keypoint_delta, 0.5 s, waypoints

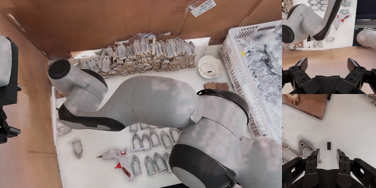R -246 856 243, -2 100 -3, 86 4 50, 36. L -253 390 98, -1 100 -4, 19 -4 -98, 85. Camera 901, 0 95 32, 100 0 0

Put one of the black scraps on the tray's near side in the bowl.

R493512506503504506511499510 L500500500
